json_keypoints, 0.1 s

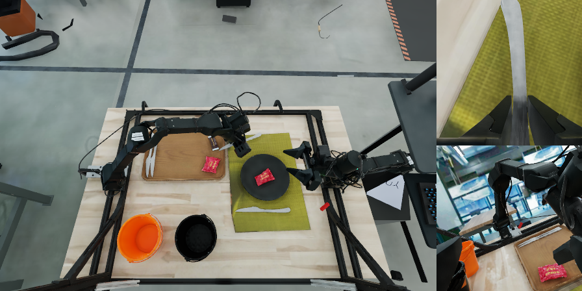R 15 -224 236, 16 98 15, 92 -10 -37, 80. L 183 -88 64, 16 -50 -85, -91 -41 7, 11. Camera -254 5 919, 44 1 -90, -1 -100 -2
{"right": {"points": [-4.8, -341.5, 218.9, -31.2, -219.3, 254.6, 61.1, -229.4, 217.9]}, "left": {"points": [163.3, -27.7, 166.7, 168.6, -93.9, 65.5, 196.8, -81.2, 63.4]}}

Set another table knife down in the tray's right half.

{"right": {"points": [-4.8, -341.4, 218.8, -31.3, -219.3, 254.5, 61.0, -229.4, 217.9]}, "left": {"points": [140.9, 9.4, 182.7, 162.0, -44.3, 76.9, 177.6, -31.9, 75.7]}}
